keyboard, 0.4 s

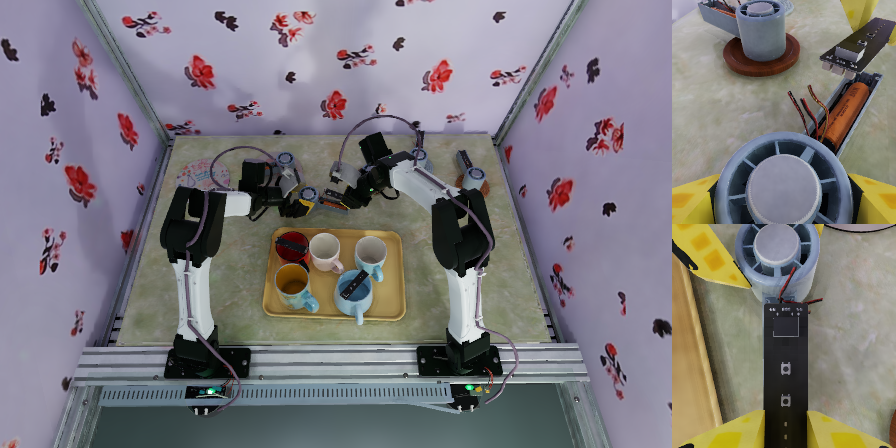R 35 862 597, -54 83 18, 32 1 95, 19. L -79 899 626, 86 41 29, 31 2 -95, 59. Camera 960, 1 86 51, 100 -1 0

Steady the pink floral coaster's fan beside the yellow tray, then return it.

R> a4 f5 w2 l2 x19 L> f13 k1 x40
